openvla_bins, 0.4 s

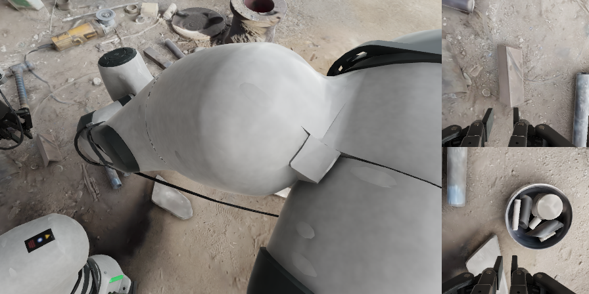R -181 27 716, 0 53 85, 74 -57 36, 15. L -589 -29 708, -4 49 87, 85 -44 28, 29. Camera 759, 4 -49 -87

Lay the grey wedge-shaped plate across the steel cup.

141 163 116 132 114 111 44 128 128 128 128 128 128 83
